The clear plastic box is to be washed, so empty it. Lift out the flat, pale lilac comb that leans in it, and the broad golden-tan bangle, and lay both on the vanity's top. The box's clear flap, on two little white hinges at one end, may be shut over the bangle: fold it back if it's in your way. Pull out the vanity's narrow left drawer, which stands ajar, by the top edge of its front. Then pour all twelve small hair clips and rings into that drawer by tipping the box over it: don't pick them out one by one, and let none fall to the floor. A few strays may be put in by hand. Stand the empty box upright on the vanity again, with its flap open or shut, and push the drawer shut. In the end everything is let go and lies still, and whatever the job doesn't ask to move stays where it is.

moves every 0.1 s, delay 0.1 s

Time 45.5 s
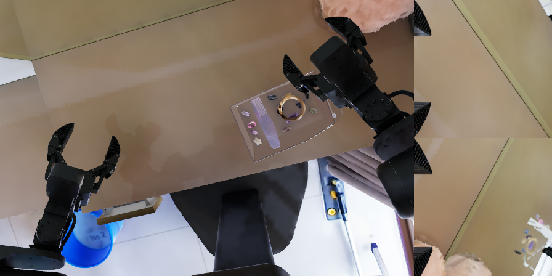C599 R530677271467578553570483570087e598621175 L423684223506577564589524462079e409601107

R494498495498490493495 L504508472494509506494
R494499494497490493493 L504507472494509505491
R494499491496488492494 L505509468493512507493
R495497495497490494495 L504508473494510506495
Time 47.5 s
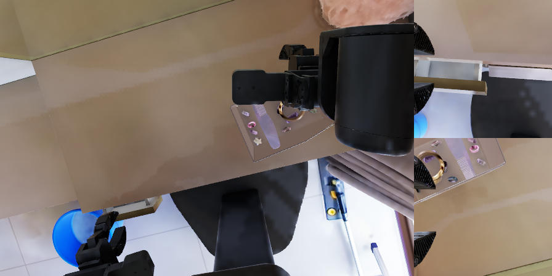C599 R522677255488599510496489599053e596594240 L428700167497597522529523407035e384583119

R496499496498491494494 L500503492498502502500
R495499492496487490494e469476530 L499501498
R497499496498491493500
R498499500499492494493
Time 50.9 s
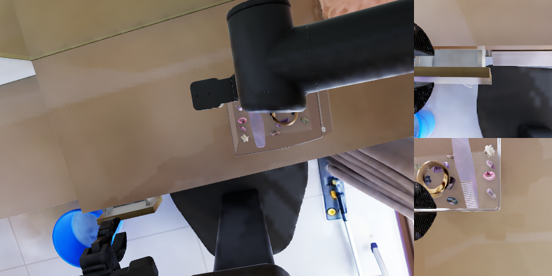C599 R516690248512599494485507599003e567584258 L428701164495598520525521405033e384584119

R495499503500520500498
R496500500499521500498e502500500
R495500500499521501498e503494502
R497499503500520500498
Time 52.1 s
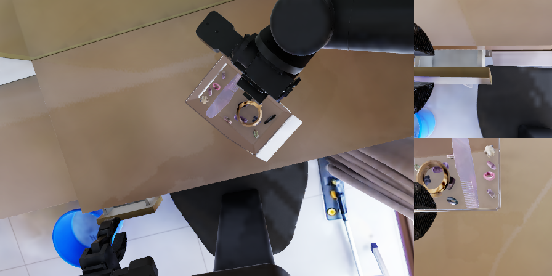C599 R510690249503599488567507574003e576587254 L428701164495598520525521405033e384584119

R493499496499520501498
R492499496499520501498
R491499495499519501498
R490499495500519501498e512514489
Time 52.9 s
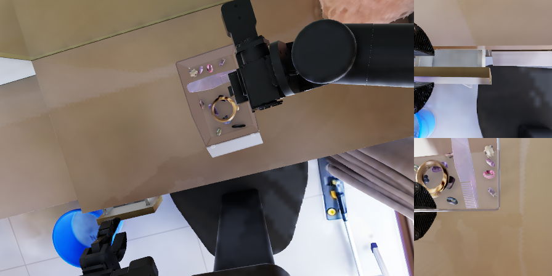C599 R504690246495599489596507526003e585595247 L428701164495598520525521405033e384584119

R490500496499518501498
R491501496499515500498
R493501496499512500498
R493501497499512501498
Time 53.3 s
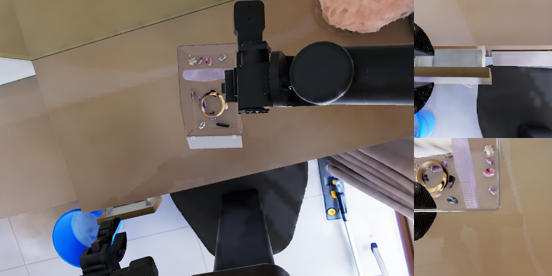C599 R500690245492599490600508502003e586598245 L428701164495598520525521405033e384584119

R494502498500513500498
R494502499500513500498
R496502498499508500498
R500501498
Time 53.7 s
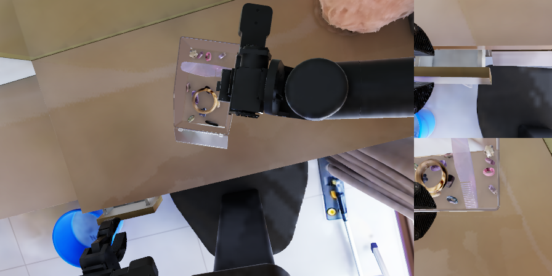C599 R497690245490599492599508486003e585601243 L428701164495598520525521405033e384584119

R501501498
R501501498
R501501498
R501501498
R501501499
R501501499
R501501499500500500524
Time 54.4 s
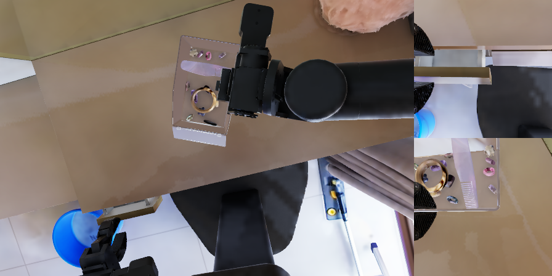C599 R497690245490599491598508484003e585602243 L428701164495598520525521405033e384584119

R501501499500500500524
R501501500500500500520
R499499501500500500508
hold
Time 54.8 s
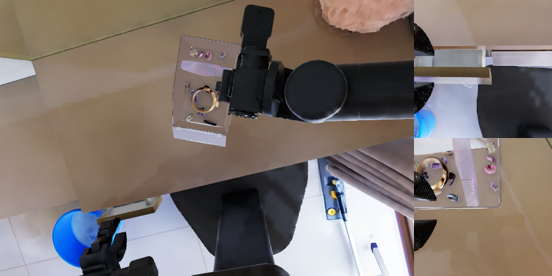C599 R498691244491599490598508484025e586602243 L428701164495598520525521405033e384584119

R499499501
R499499501
hold
R500491501502496501500
R501482501503492502500
R504473502504487502507
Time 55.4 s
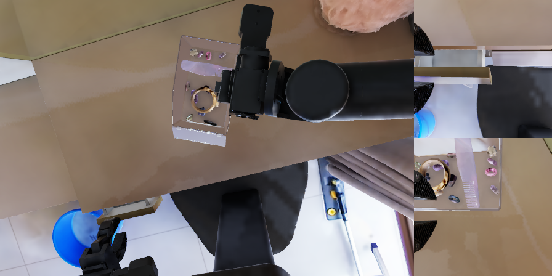C599 R497689245490599492599509488025e586600243 L428701164495598520525521405033e384584119

R505467504505483502507
R501477507506482503507
R497491508506482503500
R498499506506483502500
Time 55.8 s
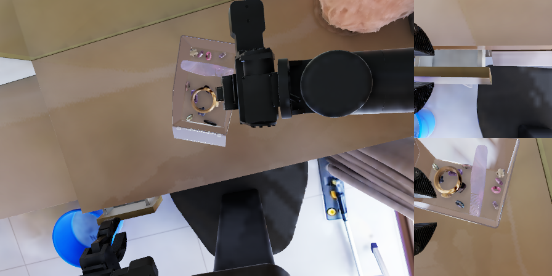C599 R498679246487599496598513513032e589594245 L428701164495598520525521405033e384584119

R497500506506483502500
R497500505506482503500
R497500506506482503500
R497500506505483502505
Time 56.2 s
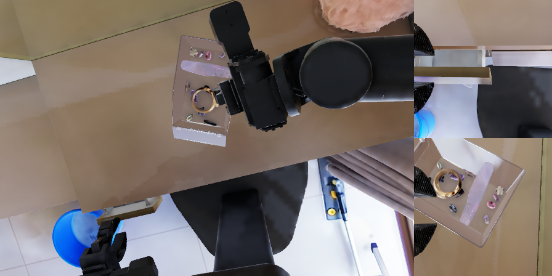C599 R496679248483599501591515539033e588591247 L428701164495598520525521405033e384584119

R496500507505483502505
R497500507506482503505
R497500506506482503500
R497500505506483502500
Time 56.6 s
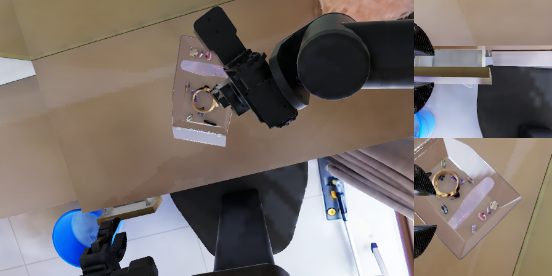C599 R494678251478597505574514565038e586588250 L428701164495598520525521405033e384584119

R497500505506483502500
R497500505505482503500
R497499506505482503500
R497499506506483502505
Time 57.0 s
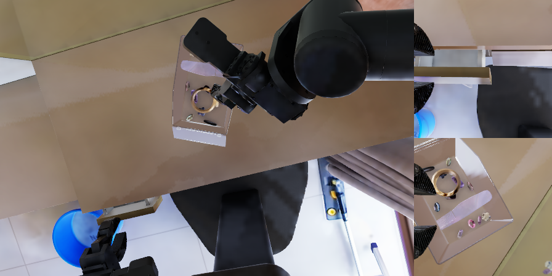C599 R493678253472596506557511582038e585586251 L428701164495598520525521405033e384584119

R496500505506483502505e498500501
R496500503505482502505e499501500
R495499503505482503500
R495499503505482503500
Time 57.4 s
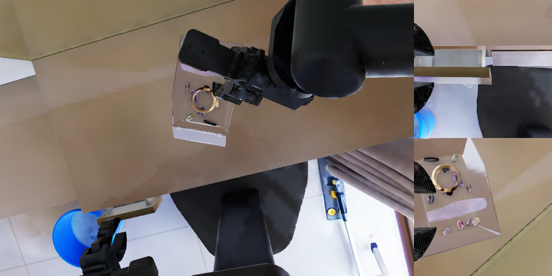C599 R491678256467594507533505594043e584584252 L428701164495598520525521405033e384584119

R497499504506483503500
R500500502503491501500
R502500498
hold
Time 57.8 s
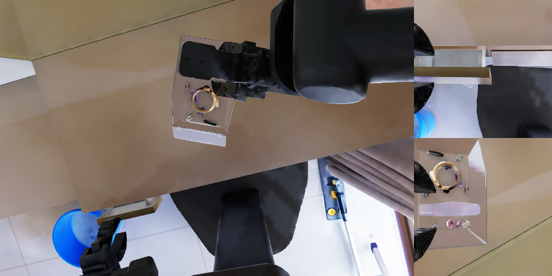C599 R490678257463593506516500599044e585583252 L428701164495598520525521405033e384584119

hold
hold
R493514500502499500500
R486527500504498500500
R489523496
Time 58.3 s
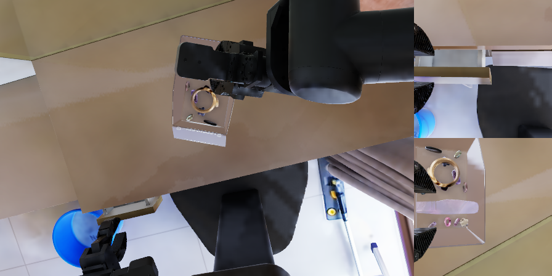C599 R487682258463593509514496599044e582585253 L428701164495598520525521405033e384584119

R490524497501499499500
R486529503
R489526499
R491526500
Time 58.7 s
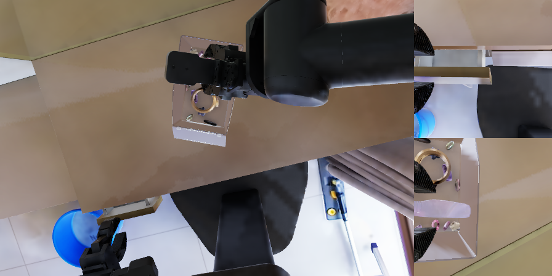C599 R483691258464593509513495599044e576591253 L428701164495598520525521405033e384584119

R489529502e486521494
R494521499500500500478e492516495
R498508497500500500478
R499500500500500500482
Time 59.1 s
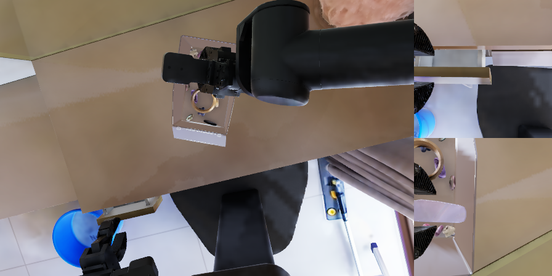C599 R480699258464593509513495599029e572596252 L428701164495598520525521405033e384584119

R499500501500500500493
R500500501500500500494
R500500501500500500494
R500500500500500500494
R500487500500500500504
R500474500
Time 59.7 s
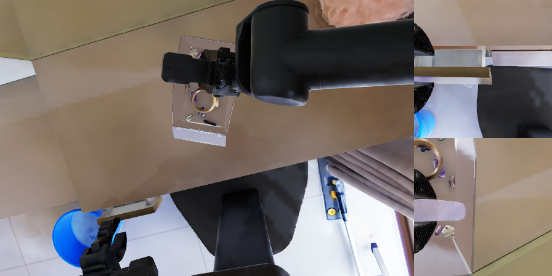C599 R480699258464593509513495599028e571595252 L428701164495598520525521405033e384584119

R497459503501500497500
R494450504500500493500
R487445505499499488500
R484445507500500484500e443475516
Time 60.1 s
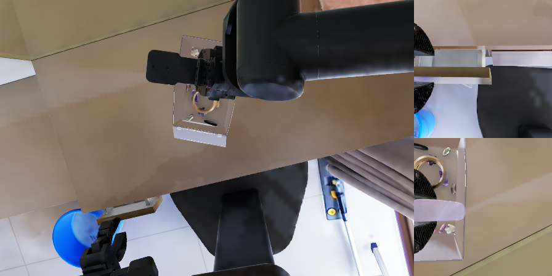C599 R480683257473596507513497599028e568589256 L428701164495598520525521405033e384584119

R486466508501500491500e462486508
R491489506
R502501501
hold
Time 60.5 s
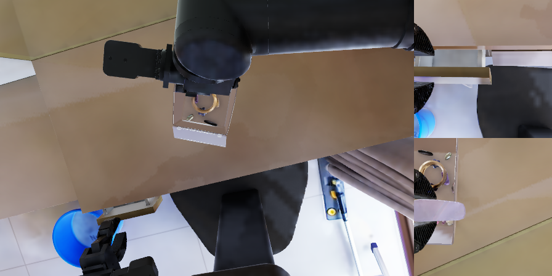C599 R476672259483598507512495599028e556584259 L428701164495598520525521405033e384584119

hold
R512501497500500497500
R524501495499500495500
R532502496499499494500
R536501496500500494500
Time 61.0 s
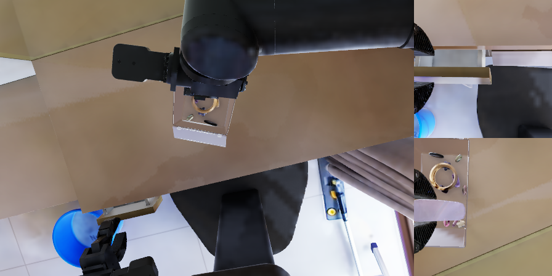C599 R482672257488599506512495599028e558583259 L428701164495598520525521405033e384584119

R537501494500500493500e516484502
R524501497500500496500e509483503
R524500499500500496500
R531501496499500494500
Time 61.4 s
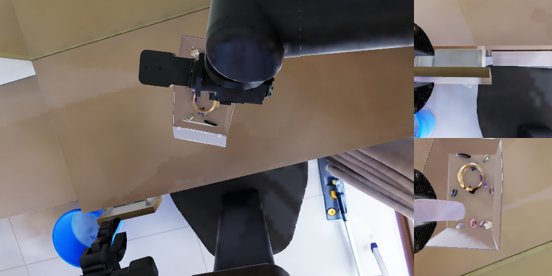C599 R494673255495600505511495599028e563579260 L428701164495598520525521405033e384584119

R537502494499500493500
R524501497500500496500
R524501497500500495500e508487501
R531501495500500494500e509484501
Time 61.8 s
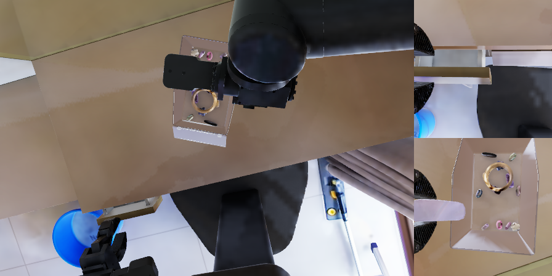C599 R506674253503600504511496599028e568577259 L428701164495598520525521405033e384584119

R537501495500500493500
R524500497500500496500
R520509498499500496500
R525518497499500495500
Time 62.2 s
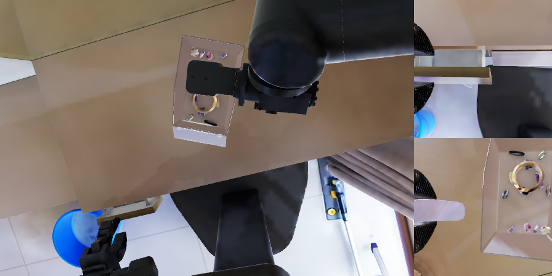C599 R517674251510599504511495599028e572573259 L428701164495598520525521405033e384584119

R522517495499500496500e504500499
R510523496e498504500
R502530501
R502537497
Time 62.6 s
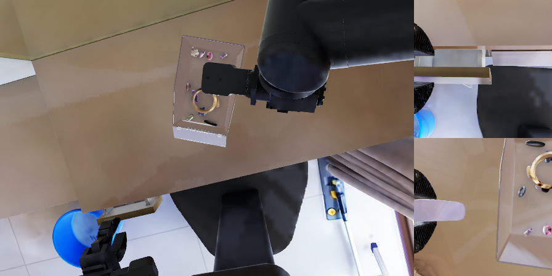C599 R523683251514599504510495599028e573575259 L428701164495598520525521405033e384584119

R502523496
R501523496
R499530499
R501537496
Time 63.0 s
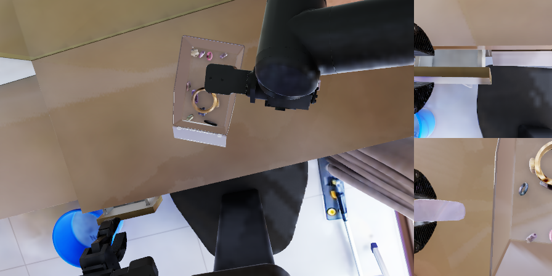C599 R523694251514599504510495599028e571582258 L428701164495598520525521405033e384584119

R501524497
R501521497
R499526500
R501519497499500499515
